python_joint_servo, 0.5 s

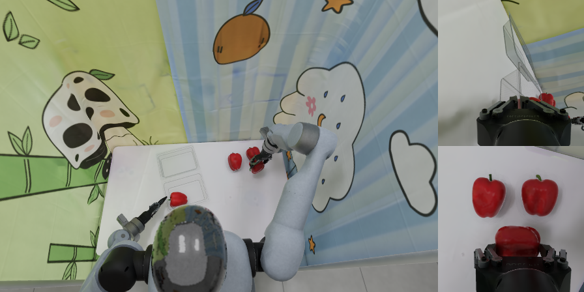R joints 50 69 -146 83 133 -33 -25, 471 -283 97, -7 20 -98, 34 -92 -21, 76. L joints 114 -51 -34 -106 -94 19 20, 334 208 56, 74 -58 -34, 11 -41 91, 7. Camera -44 -47 1294, 48 -3 -88, -5 -100 0
right.servo_j([0.876, 1.213, -2.545, 1.444, 2.325, -0.578, -0.439])
right.gripper.move(0.076)
left.servo_j([1.997, -0.886, -0.591, -1.852, -1.640, 0.329, 0.341])
left.gripper.move(0.007)

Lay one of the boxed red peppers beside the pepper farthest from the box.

right.servo_j([0.779, 1.227, -2.555, 1.386, 2.341, -0.525, -0.441])
right.gripper.move(0.050)
left.gripper.move(0.000)
